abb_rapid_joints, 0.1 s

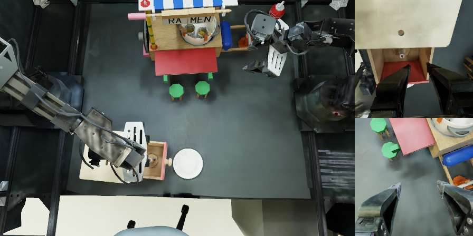R joints -20 -29 47 4 37 -7, 92 -172 179, 14 55 -82, 97 -25 -1, 59. L joints -33 9 13 8 70 143, -177 127 122, 13 -4 -99, 99 1 13, 26. Camera -239 26 818, 22 1 -97, 2 -100 -1
T_ROB_R: MoveAbsJ [-20.1,-29.1,46.9,4.5,37.3,-6.5], vmax, fine, tool0;
T_ROB_R: g_MoveTo 58.8;
T_ROB_L: MoveAbsJ [-32.6,9.2,12.6,8.2,70.4,143.1], vmax, fine, tool0;
T_ROB_L: g_MoveTo 25.7;

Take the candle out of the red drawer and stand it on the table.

T_ROB_R: MoveAbsJ [-30.2,-29.4,48.0,11.2,40.0,-16.7], vmax, fine, tool0;
T_ROB_R: g_MoveTo 59.6;
T_ROB_L: MoveAbsJ [-31.4,11.8,10.4,1.1,67.8,143.8], vmax, fine, tool0;
T_ROB_L: g_MoveTo 26.5;
